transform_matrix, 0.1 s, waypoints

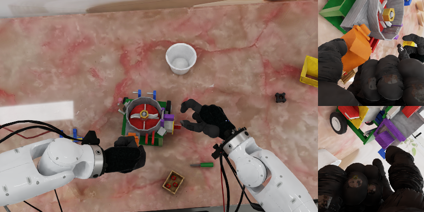R 427 -120 167, 13 98 -14, -99 14 1, 20, tips 14 -129 196, 10 -163 196, 8 -122 129, 21 -120 123, 32 -118 111. L 352 33 161, 45 -7 -89, -12 -99 2, 38, tips -12 118 190, -12 171 193, -1 122 126, 9 123 120, 18 125 100. Camera 79 -20 1214, 34 -3 -94, -9 -100 0
right matrix: -0.026 -0.991 0.134 0.427 -0.136 0.137 0.981 -0.120 -0.990 0.008 -0.138 0.167; gripper: 0.020; thumb: 0.014 -0.129 0.196; index: 0.010 -0.163 0.196; middle: 0.008 -0.122 0.129; ring: 0.021 -0.120 0.123; little: 0.032 -0.118 0.111
left matrix: 0.884 -0.124 0.450 0.352 -0.102 -0.992 -0.074 0.033 0.456 0.020 -0.890 0.161; gripper: 0.038; thumb: -0.012 0.118 0.190; index: -0.012 0.171 0.193; middle: -0.001 0.122 0.126; ring: 0.009 0.123 0.120; little: 0.018 0.125 0.100

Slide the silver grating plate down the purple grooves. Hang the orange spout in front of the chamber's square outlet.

right matrix: -0.031 -0.990 0.136 0.427 -0.139 0.139 0.981 -0.120 -0.990 0.011 -0.142 0.167; gripper: 0.023; thumb: 0.014 -0.130 0.196
left matrix: 0.741 -0.124 0.660 0.350 -0.074 -0.992 -0.103 0.034 0.668 0.027 -0.744 0.153; gripper: 0.029; middle: -0.001 0.122 0.125
